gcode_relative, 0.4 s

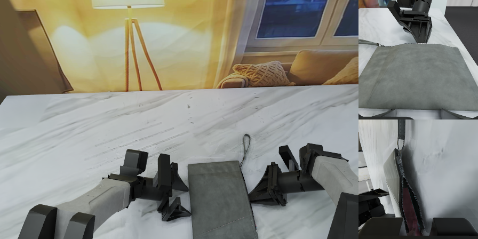R 451 -202 22, 23 79 -57, -22 -53 -82, 7. L 455 -19 10, 5 -93 -37, -100 -5 0, 74. Camera 102 -7 696, 71 0 -70, -2 -100 -2

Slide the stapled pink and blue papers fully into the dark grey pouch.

T1 G91 G1 X-0.9 Y11.1 Z0.8 A-0.7 B-0.4 C-4.2 S0.0
T2 G91 G1 X0.1 Y0.2 Z0.8 A0.0 B0.0 C0.0 S74.0
